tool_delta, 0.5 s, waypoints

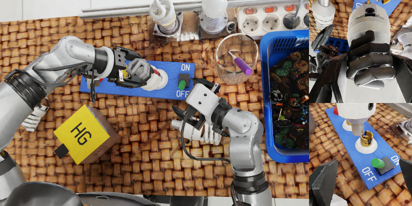R -67 752 136, -74 45 50, 56 1 83, 73. L -157 678 179, 62 79 -1, -15 13 98, 52. Camera 853, -18 97 15, 98 18 0

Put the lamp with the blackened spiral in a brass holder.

R500500500500500500499 L487507501506513524488
